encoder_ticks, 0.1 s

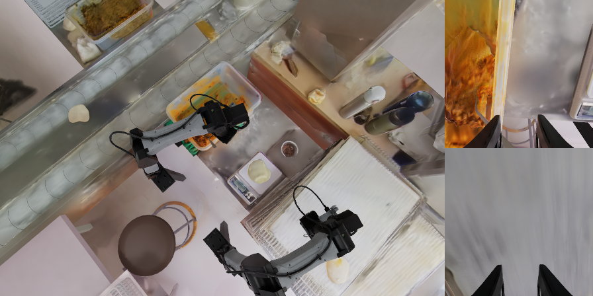R joints -17 107 100 -81 3 -8, 336 -364 158, 1 -5 -100, -17 -98 5, 27. L joints -21 104 107 -85 0 -28, 335 123 204, 12 -4 -99, 13 -99 5, 28. Camera 183 -34 1027, 13 14 -98, 74 -68 0
1849,3271,3185,1122,2078,1960,27,1813,3235,3261,1081,2046,1724,28

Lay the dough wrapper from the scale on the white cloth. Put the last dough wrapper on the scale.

1927,3234,3173,1111,2086,2077,28,1886,3155,3207,1069,2058,1767,28
